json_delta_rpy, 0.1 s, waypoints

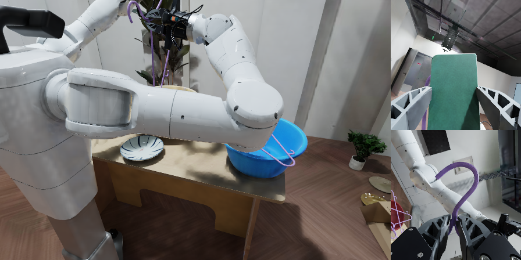R 376 -82 582, 8 99 11, 34 -13 93, 13. L 534 -83 726, -4 -93 35, -92 18 35, 58. Camera -286 -516 637, 79 33 -51, 38 -92 0

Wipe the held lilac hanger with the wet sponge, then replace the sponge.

{"right": {"position": {"x": -0.4, "y": -0.2, "z": -0.7}, "rotation": {"roll": -0.2, "pitch": -0.1, "yaw": 0.0}, "grip": 0.00}, "left": {"position": {"x": -40.6, "y": 7.1, "z": -40.7}, "rotation": {"roll": 0.0, "pitch": -0.1, "yaw": 0.0}, "grip": 0.22}}
